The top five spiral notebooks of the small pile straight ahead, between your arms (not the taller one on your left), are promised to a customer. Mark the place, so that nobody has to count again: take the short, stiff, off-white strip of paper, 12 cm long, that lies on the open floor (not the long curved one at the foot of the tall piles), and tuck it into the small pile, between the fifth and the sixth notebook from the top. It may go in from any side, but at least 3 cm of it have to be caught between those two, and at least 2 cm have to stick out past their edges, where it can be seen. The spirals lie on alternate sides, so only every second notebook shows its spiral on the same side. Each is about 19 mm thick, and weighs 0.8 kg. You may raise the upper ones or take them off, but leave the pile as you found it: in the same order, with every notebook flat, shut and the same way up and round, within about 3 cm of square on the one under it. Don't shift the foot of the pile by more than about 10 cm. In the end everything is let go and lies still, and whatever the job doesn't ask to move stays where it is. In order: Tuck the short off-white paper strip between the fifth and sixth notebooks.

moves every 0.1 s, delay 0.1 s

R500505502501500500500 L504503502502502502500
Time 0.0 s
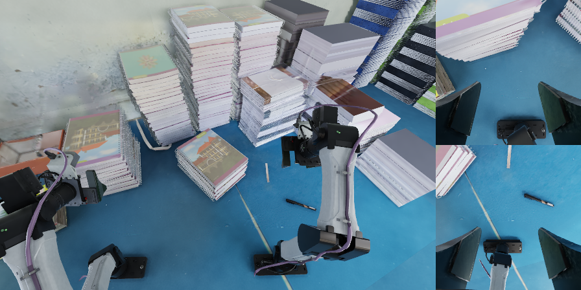C550 R577636344500589546600499503087 L394637323497555584600503502087

R499509504502500500500 L508505504503505504500
R499521509505501499493 L518512510509511510488
R498526514510502498493 L525514517515515516488
R497534521515503498488 L532519524521521522480
R497537530520504497492 L534515530527522526487
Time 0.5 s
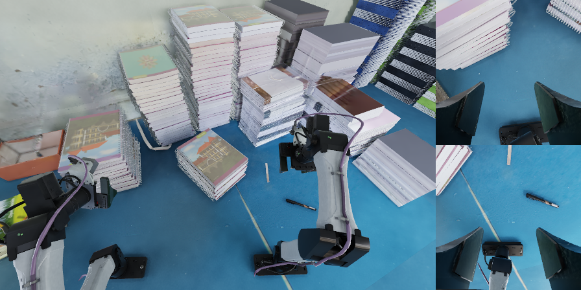C550 R577646344499590543600500503080 L401645325506554584599508488076

R499539537522506497487 L533511536532522528480
R500538542524507497492 L533510540534522529487
R501536545526507497488 L533505541537522529480
R501534546527507497492 L535500541539524528487
R501531546527507497487 L539497541541526527480
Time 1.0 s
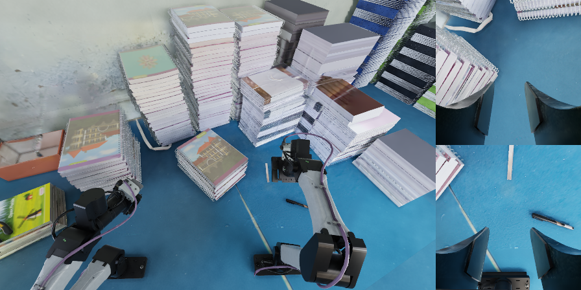C550 R574674350502584554600498500060 L424663336532538587574547452042

R501528548528507497491 L543496540541528527487
R501525546526506497492 L548497538540531527480
R501526544522506498500 L552495535540535526487
R502522537517505499500 L551490531542537524484
R502516531514504499500 L550486528544540523491
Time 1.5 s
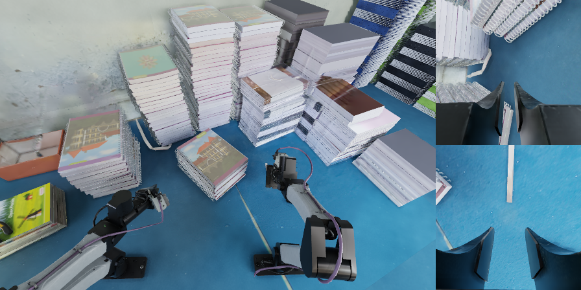C550 R573695359506574567600496496047 L440679348553531579530580448012

R502504526513504499500 L548488528541535518491
R501499521511503500500 L545492529538529513500
R501495516509503500500 L538496529534523508500
R501495511506503500500 L532494530532520505500
R501495508505503500500 L526484530530517502500
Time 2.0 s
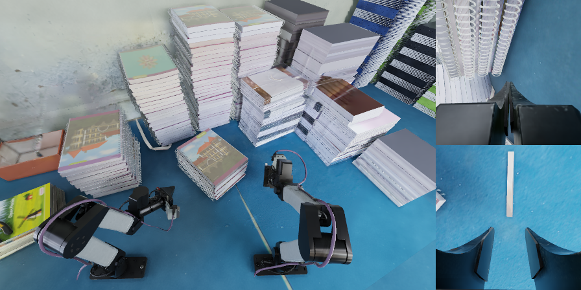C550 R573699364507568573600495494047 L456696355572534561490591460000

R500497506504503501500 L521482526527515501500
R500497505503502501500 L514482519522511501500
R500498505503502501500 L510486514517508501500
R500498504 L507486509513506500500
R500499503 L505487507510504499500
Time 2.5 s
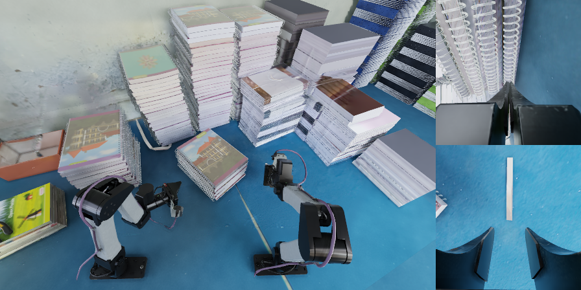C550 R573699365508566575600496493047 L461697361578527556483596479000

L503488506508503499500
L503490506506502499500
L502491506505502499500
L502491506505502499500
L501493505504501499500
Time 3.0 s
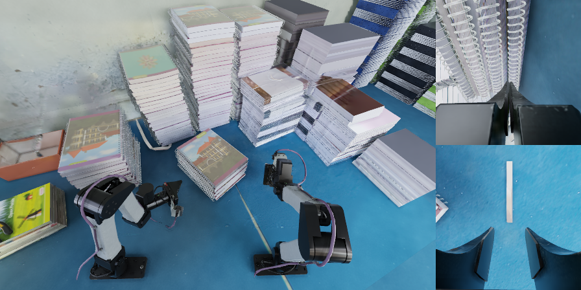C550 R573698366509565576600496492047 L462696361580524555482597484000

L501496502503501499500
hold
hold
hold
hold
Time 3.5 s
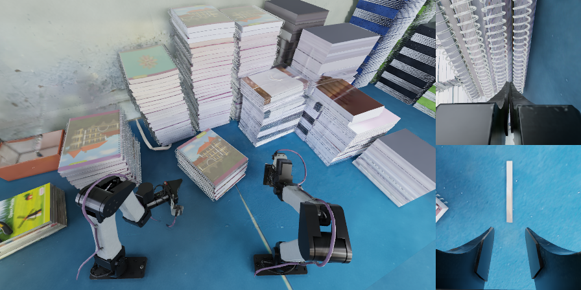C550 R573698366509565576600496492047 L463694362581521555483598488000

hold
hold
R500503503 L501504501
R500505506 L502508502499498500500
R501509512500500500494 L503510502
R501509518501500499494 L504510502
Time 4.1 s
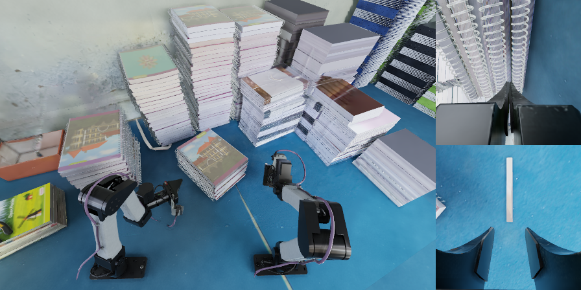C550 R573701366509567574600496492046 L463696362581521555483598487000

R502507523503500499494 L505507504501497500500
R502503527505500499500 L506505505501497500500
R502496527507500499500 L508502506500497500500
R502492524507500499500 L509500507500497500500
R502491520507500499500 L509501508499497500500
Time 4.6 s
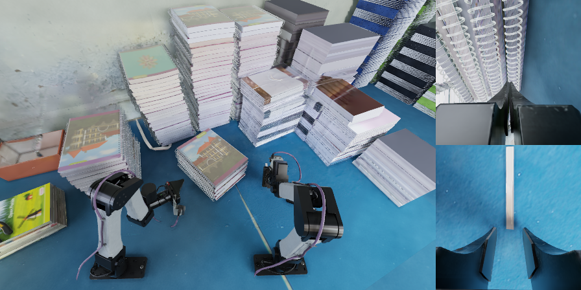C550 R573710369509570571600496492039 L465698364581521556483598489000

R502493517506500499500 L509505507498497500500
R501495516506500499500 L508508506496497500500
R501498513505500499500 L508510505495497501500
R501501510503500499500 L506509503495497501500
R501505507 L503511501494497501500
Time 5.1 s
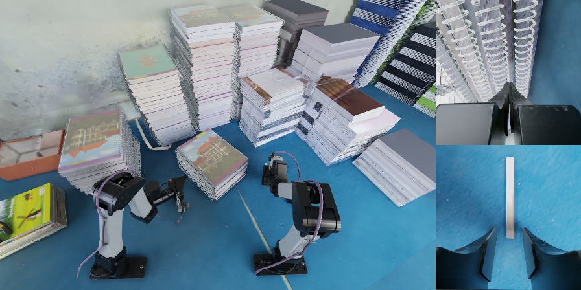C550 R574710372509566574600496492039 L468696367581518556484598493000

R501505504 L501513499494497501500
R501505502 L501513498494497501500
R500505499 L501513498494498501500
R500505498 L501511498494498501500
R500505498 L500509498495498501500
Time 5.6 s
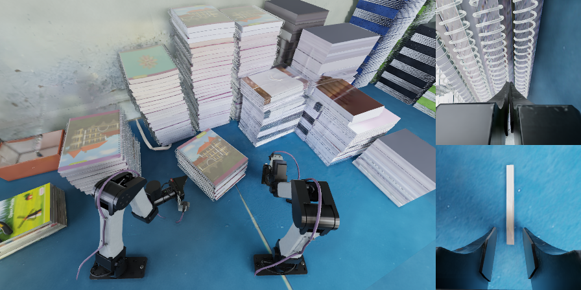C550 R574710374509564577600496491039 L468696368580518557484598492000

R500505498 L500507499496498501500
R500505498 L500504499
R500505498
R500505498
R500505497
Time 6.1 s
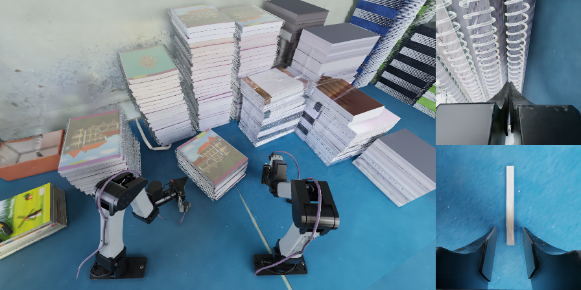C550 R574710374509563577600496491039 L469699368579522558483598487000

R500505497
R500505496
R500504496
R500504495
R500505495
R500504495497500500468 L502499502
R500504495497500500468 L505499504
R502504496498500500483 L507499506
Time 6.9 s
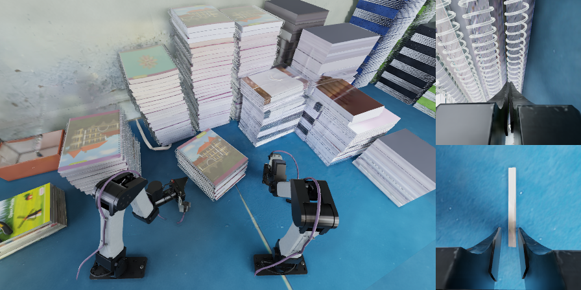C550 R573710375509563577600496492017 L469699368579522558483598487000

R502503496 L508500508
R502504496 L507502509
R501503496 L507504508
R500503496 L507506508
R500503496 L507507507
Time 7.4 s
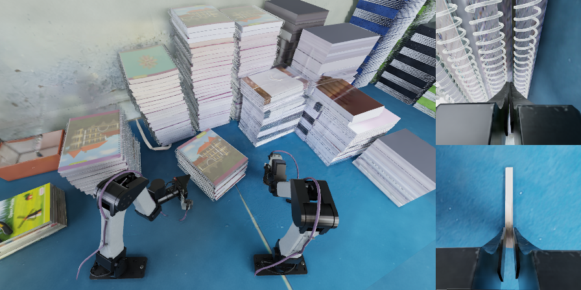C550 R573710375509563577600496492010 L472697370579520557484598489000

R500497496 L504507506
R500492496 L501507504
R500477496 L500506503
R500463495 L500506502
R496452490498495501500 L500505502
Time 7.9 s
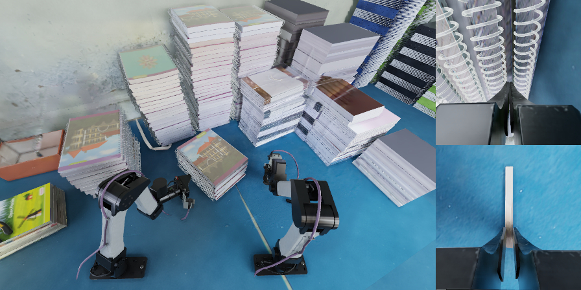C550 R573710373509567574600495493010 L473698371579520557483598488000

R494443492500491500500 L500505502
R488441489500482500500 L500504502
R482443483499474501500 L500502501
R475451475496468501500
R470457469495465502500
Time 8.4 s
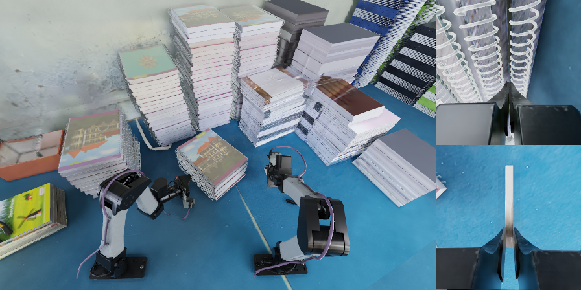C550 R572700364501577564600494505010 L473699372579521558483598487000

R460463464497464501500
R452467459500463501500
R445472458505465502500
R443479458508467504500
R446489459514476509500
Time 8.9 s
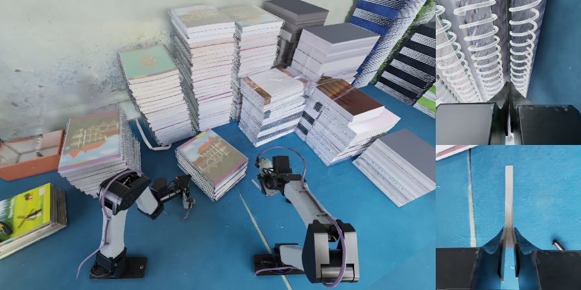C550 R558692344477586546587497550010 L473699372579521558483598487000

R449492464520484513500
R454490476523490516500
R457482492526495518500
R464476509524499517500
R470475515521501516500
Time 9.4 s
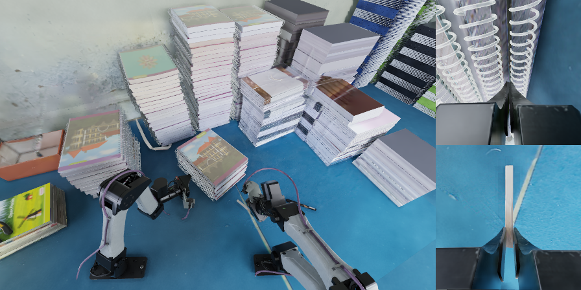C550 R544698323460580544573498568010 L473699372579521558483598487000

R479473522518503513500
R484473524517503511500
R486473525516503510500
R487473524516502509500
R488474523516502509500
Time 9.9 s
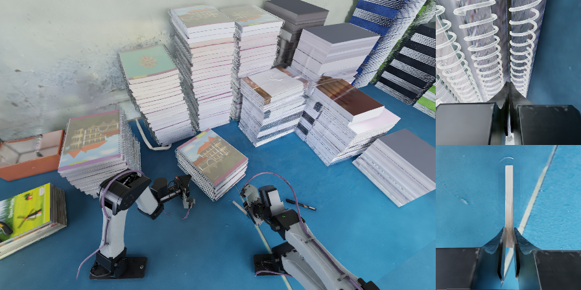C550 R540698322456577547573500569010 L473699372579521558483598487000

R488474523515502509500
R489476521514502508500
R491481518511501506500
R493485515509500505500
R495489512507500503500
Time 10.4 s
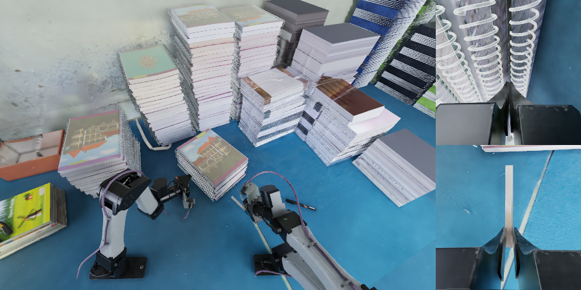C550 R538694325453570554574498567010 L473699372579521558483598487000

R497492509505500502500
R499495506503500501500
R499497503
hold
hold
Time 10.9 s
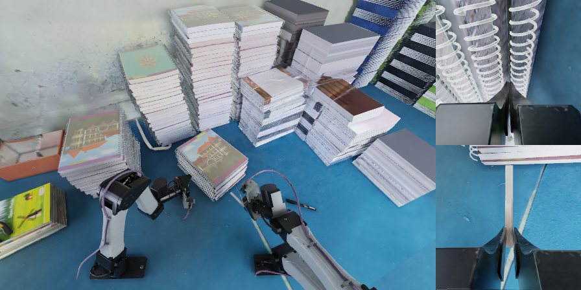C550 R537692327452566557574497567010 L473699372579521558483598487000

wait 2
R496500502 L500498500500500500514
R492499504 L500495501500500500511
R486499508500499500500 L501493501500500500518
R483497511500499500500 L501492501500500500512
R485495513 L501490501500500500522
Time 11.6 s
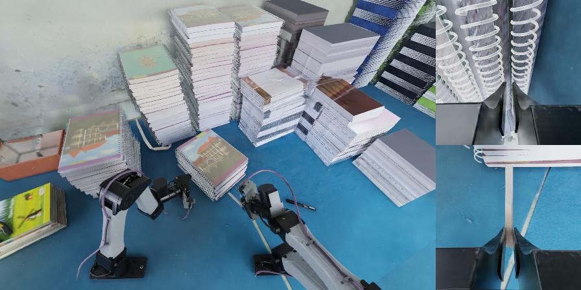C550 R534693327450567556573497569010 L473699372579521558483598488008

R487490514503500501500 L501487501500500500522
R492489512504501501500 L501485501500500500532
R494489509503501501500 L501483501500500500532
R496491507 L501481501501500500540
R497493506 L502479501502500499540
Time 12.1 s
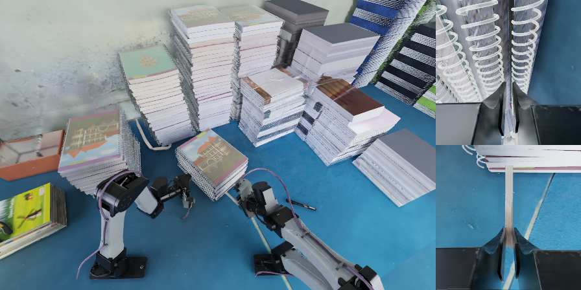C550 R531693329450567555572497569010 L473699372579524557482597485009

R497494505 L502476502503501499540
R497494505 L502474502504501498540
R497494504 L502474502505501498540
R498496503 L502475502505500497540
L502475502506500497540
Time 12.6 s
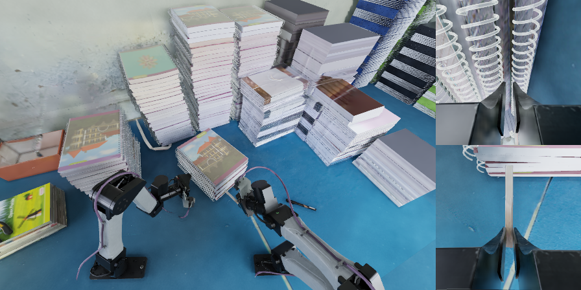C550 R531692331450566556573496569010 L473698372578527557480596482010

L502475502506500497540
L502475502506501497540
L502475502506501497540
L502476502506501496540
L502478503506500496540
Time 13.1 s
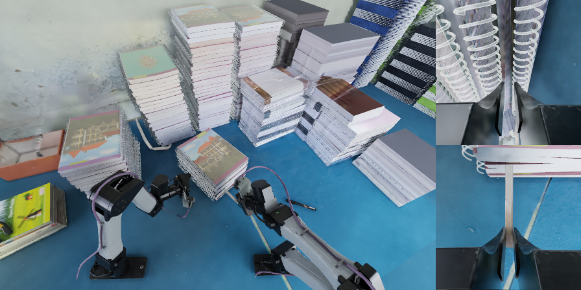C550 R531692331451566556573496569010 L473698372578528556479596481016

L502479503507500496540
L502482503506500497539
L503485503505501497532
L503490504504501498522
L502496503503501499509
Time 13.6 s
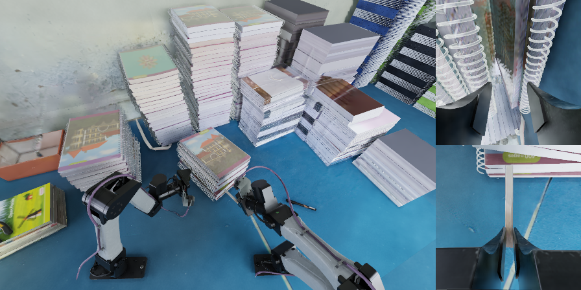C550 R531692331451566556573496569010 L473693372578524557482597484054

L502497503503501499507
L502497503503500499507
L502497503503501499507
L502497503503501499507
L502497503503501499507
L502497503503500499507
L502497503503500499507
L502497503503500499507
L502497503503500499507
L502497503503500499507
R495497507502500501500 L502497503503500499507
R490495516504501502500 L502497503503500499507
R486494520504501502500 L502497503503500499507
R486494521504502503500 L502497503503500499507
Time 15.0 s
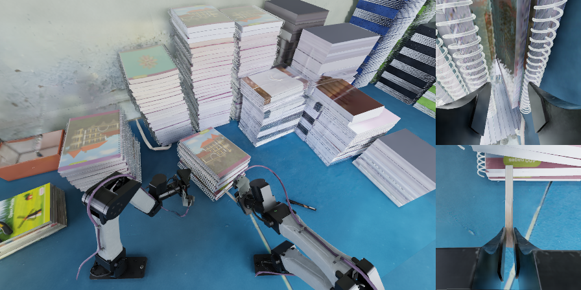C550 R529692333450566556572496569010 L473693372578524557482597484055

R485494520504502502500 L502497503503500499507
R486496520503502502500 L502497503503500499507
R486500519 L502497503503500499507
R487502519 L502497503503500499507
R487505516501501501500 L502497503503500499507
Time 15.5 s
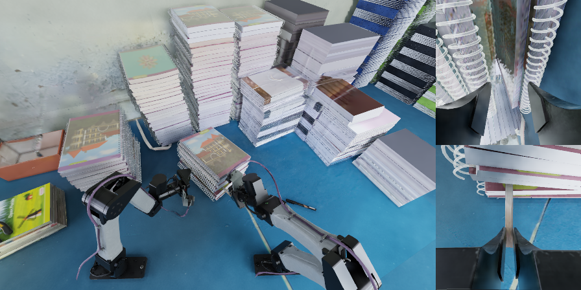C550 R523692339450565557573496569010 L473693372578524557482597484055

R487505515500500500500 L502497503503500499507
R489505513 L502497503503500499507
R491504511500501500500 L502497503503500499507
R495504507 L502497503503500499507
R497503505499501500500 L502497503503500499507
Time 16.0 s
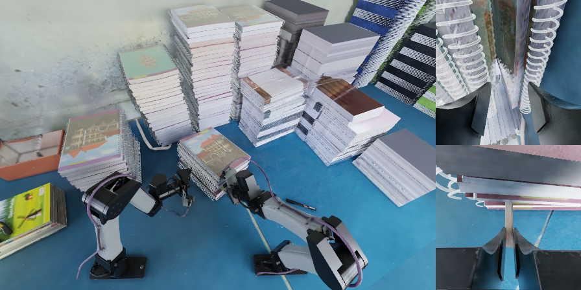C550 R519694344450566556572496569010 L473693372578524557482597484055

R499501503 L502497503503500499507
L502497503503500499507
L502497503503500499507
R501503499 L502497503503500499507
R501503499 L502497503503500499507
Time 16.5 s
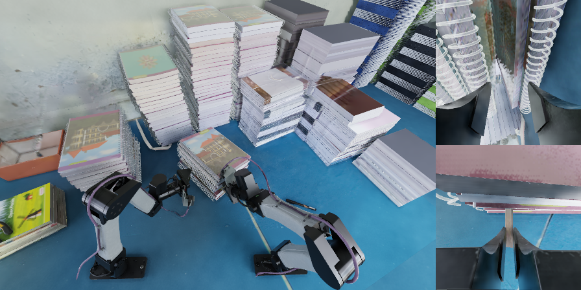C550 R517694345450566556572496569010 L473693372578524557482597484055

R501503499 L502497503503500499507
R501502499 L502497503503500499507
R501502499 L502497503503500499507
R501502499 L502497503503500499507
R501502499 L502497503503500499507
R501502499 L502497503503500499507
R501502499 L502497503503500499507
R501502499 L502497503503500499507
L502497503503500499507
L502497503503500499507
L502497503503500499507
L502497503503500499507
L502500503503500499494
L501502502503500499494
L501503502503500499485
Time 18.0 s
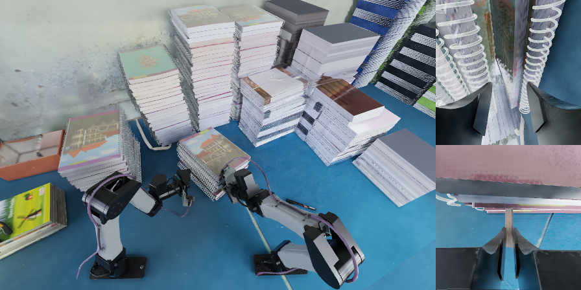C550 R517695345450566556573497569010 L473694372578524557482597484048

L502502503504501499493
L502503503504501498485
L502502503504501498493
L502502503504501498485
R500497500 L502501503505501498492
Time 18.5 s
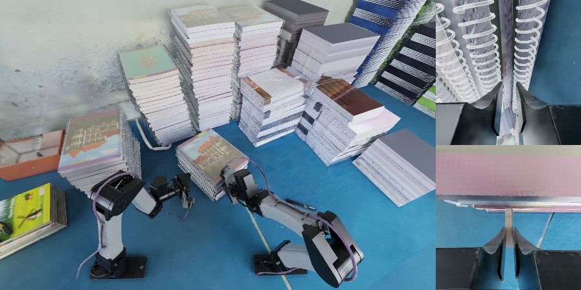C550 R518696345450567555573497569010 L473697371578526558481597483019

R500496500 L502503502504501498482
R500494500 L501503502503501499488
R500494500502500501515 L500506500
R500494500502500501515 L499508499
R501491499502500501526 L495508496
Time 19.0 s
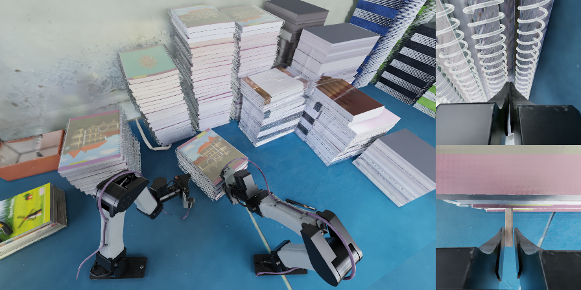C550 R518697345451567555573497569014 L473697372579521558484598487000

R502490498501500500516 L491508492
R505484494500500500510 L487507488
R508479490 L484507483
R511470487499500499507 L479503479
R512464486499499499507 L476501477498501502500
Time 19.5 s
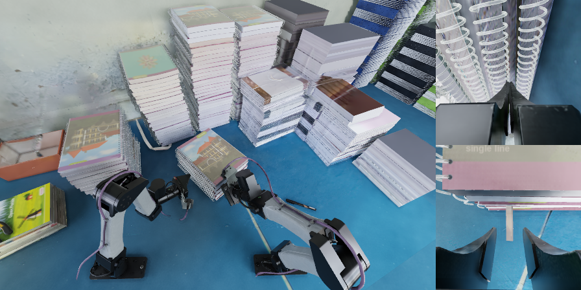C550 R518693344450565557573496569040 L472696371579519558485598489000

R514462485498499498514 L472499473495501503519
R516465483496499497510 L471500471493501504519
R514475484495499497510 L471503470491501505538
R512484485495498496500 L472510469489501506524
R509495487495498496500 L478524472485501507522
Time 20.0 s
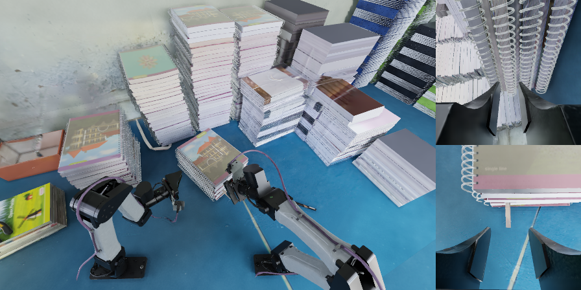C550 R522676340450562560574496567058 L462681364579508560489599501034

R506498491496498497500 L482534475483501507509
R503498494497498498500 L488542481482501507505
R502496497 L490545484481501507500
R501495498 L492543486482500507500
R501494498 L493542486483500506500
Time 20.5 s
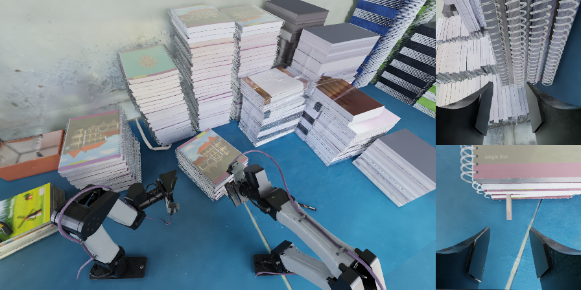C550 R524677338451566557574496567060 L459677360580508560489599502049

R500495499 L492540486483500506500
R500497498 L492540487484500506500
R500499498 L493537489485500506500
L496529492488500504500
L498522494490500503500
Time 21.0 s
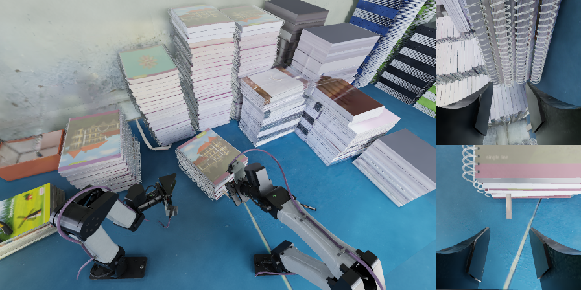C550 R524675338451567556573496568060 L458683358580515559486599495049

L499517496492500502500
R499498501 L499512497494500502500
L499507498497500501500
L500503499
hold
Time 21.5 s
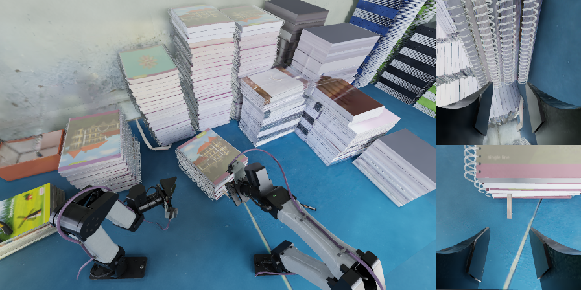C550 R524675337451567556573496569060 L457688357579521557483598487049

hold
hold
hold
hold
hold
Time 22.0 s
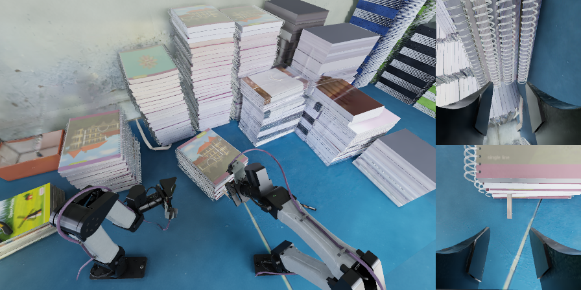C550 R524675337451567556573496569060 L457688357579522557483598487049

hold
hold
hold
hold
hold
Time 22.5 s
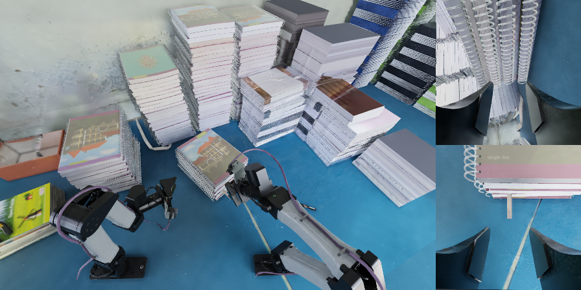C550 R524675337451567556573496569060 L457688357579522557483598487049

hold
hold
hold
hold
hold
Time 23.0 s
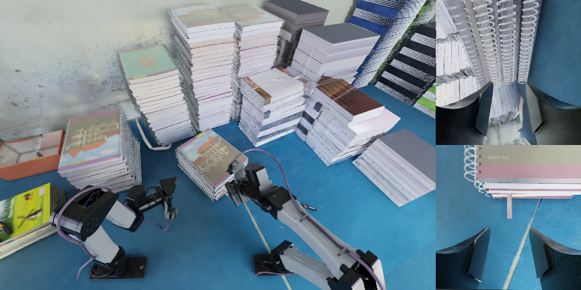C550 R524675337451567556573496569060 L457688357579521557483598487049

done
